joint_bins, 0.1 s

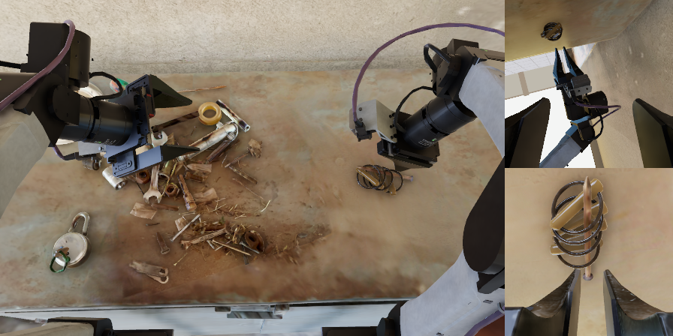R joints -13 104 76 -64 -18 -97, 320 -284 67, 3 31 -95, 99 -11 0, 19. L joints -3 82 68 -53 35 -104, 312 91 206, 30 -58 -76, 95 15 26, 72. Camera 6 -6 692, 44 -1 -90, -1 -100 0

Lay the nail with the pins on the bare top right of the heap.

123 130 143 110 118 121 58 128 128 128 128 128 128 211
